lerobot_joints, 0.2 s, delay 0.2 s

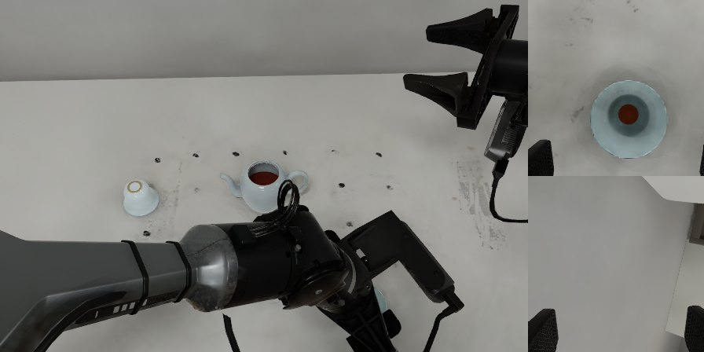R joints -12 106 -68 88 64 46, 448 -190 255, 51 81 -28, -86 46 -22, 71. L joints -62 114 -74 4 30 -3, 217 -99 93, 20 -36 -91, -88 -47 -1, 82. Camera 9 5 636, 58 1 -81, -1 -100 -2
{"right_j1.pos": -12.1, "right_j2.pos": 106.1, "right_j3.pos": -68.1, "right_j4.pos": 88.0, "right_j5.pos": 63.5, "right_j6.pos": 45.8, "right_grip.pos": 71, "left_j1.pos": -62.1, "left_j2.pos": 113.8, "left_j3.pos": -73.7, "left_j4.pos": 4.0, "left_j5.pos": 29.7, "left_j6.pos": -3.0, "left_grip.pos": 82}

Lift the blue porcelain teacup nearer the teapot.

{"right_j1.pos": -12.1, "right_j2.pos": 106.1, "right_j3.pos": -68.1, "right_j4.pos": 88.0, "right_j5.pos": 63.5, "right_j6.pos": 45.8, "right_grip.pos": 71, "left_j1.pos": -62.3, "left_j2.pos": 115.4, "left_j3.pos": -73.9, "left_j4.pos": 4.7, "left_j5.pos": 28.2, "left_j6.pos": -3.9, "left_grip.pos": 83}
